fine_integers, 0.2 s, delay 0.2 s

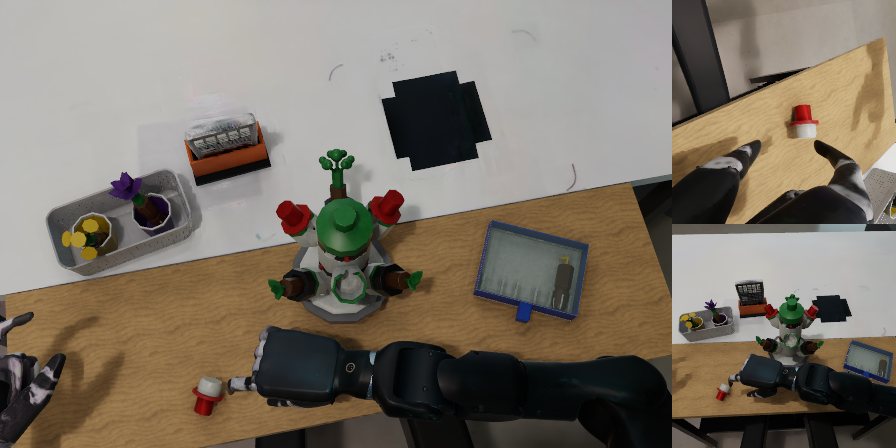R 315 143 77, -3 54 -84, 28 81 51, 47, tips 1 88 169, 0 151 180, -12 94 122, -29 102 125, -46 105 121. L 383 345 221, 46 -87 19, 85 50 20, 45, tips -3 100 159, -3 167 162, 11 110 106, 31 106 108, 49 108 108. Camera 181 63 1005, 34 -5 -94, -15 -99 0
31497,14291,7738,-4063,-28845,-8432,4669,62,8818,16927,9,15127,18011,-1218,9410,12225,-2903,10185,12484,-4552,10547,12060,38309,34529,22139,8492,11424,-7300,4483,-284,9987,15876,-288,16686,16190,1136,10999,10628,3064,10572,10762,4919,10849,10792

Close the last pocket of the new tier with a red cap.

33357,16847,6491,-3685,-29270,-8418,5117,62,8860,16916,7,15060,18009,-1218,9410,12225,-2903,10185,12483,-4551,10547,12056,38309,34529,22139,8492,11424,-7300,4946,-283,10002,15874,-286,16638,16194,1136,10999,10628,3066,10570,10774,4919,10849,10792
